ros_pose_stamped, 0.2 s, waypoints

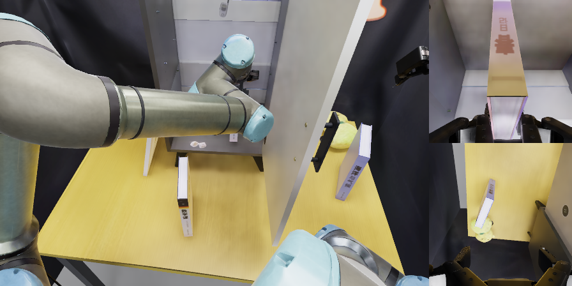R 377 -417 580, 49 -1 -87, 0 100 -1, 87. L 681 -64 379, 70 -5 -71, 7 100 -1, 30. Camera -116 -4 908, 69 1 -73, 2 -100 0
right_pose: {position: {x: 0.3766, y: -0.4169, z: 0.5804}, orientation: {x: -0.001, y: 0.968, z: -0.003, w: 0.251}}
right_gripper: {position: 0.0874}
left_pose: {position: {x: 0.6813, y: -0.0638, z: 0.3787}, orientation: {x: 0.029, y: 0.924, z: -0.015, w: 0.381}}
left_gripper: {position: 0.0302}

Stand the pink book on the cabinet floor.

left_pose: {position: {x: 0.6892, y: -0.0607, z: 0.3765}, orientation: {x: 0.026, y: 0.924, z: -0.012, w: 0.382}}
left_gripper: {position: 0.0001}
